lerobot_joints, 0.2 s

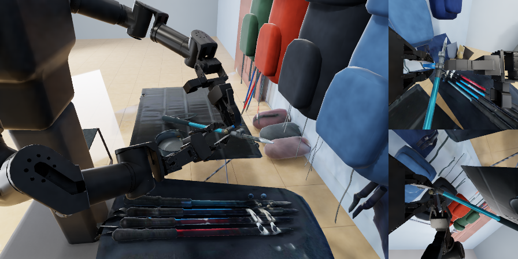R joints -27 -33 69 -81 91 30 -12, 532 -34 191, 80 60 3, -44 55 71, 32. L joints -69 31 -87 -63 -20 -26 -21, 579 7 195, 33 -69 -65, -38 53 -76, 18. Camera 384 -659 627, 7 83 -56, 100 -8 0
{"right_j1.pos": -27.3, "right_j2.pos": -33.3, "right_j3.pos": 68.9, "right_j4.pos": -80.5, "right_j5.pos": 90.8, "right_j6.pos": 29.5, "right_j7.pos": -12.5, "right_grip.pos": 34, "left_j1.pos": -68.9, "left_j2.pos": 31.0, "left_j3.pos": -87.1, "left_j4.pos": -63.2, "left_j5.pos": -20.2, "left_j6.pos": -25.7, "left_j7.pos": -21.2, "left_grip.pos": 19}

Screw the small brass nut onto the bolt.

{"right_j1.pos": -31.2, "right_j2.pos": -33.5, "right_j3.pos": 75.5, "right_j4.pos": -75.6, "right_j5.pos": 115.5, "right_j6.pos": 36.9, "right_j7.pos": 0.7, "right_grip.pos": 35, "left_j1.pos": -68.9, "left_j2.pos": 31.0, "left_j3.pos": -87.1, "left_j4.pos": -63.2, "left_j5.pos": -20.2, "left_j6.pos": -25.7, "left_j7.pos": -21.2, "left_grip.pos": 0}
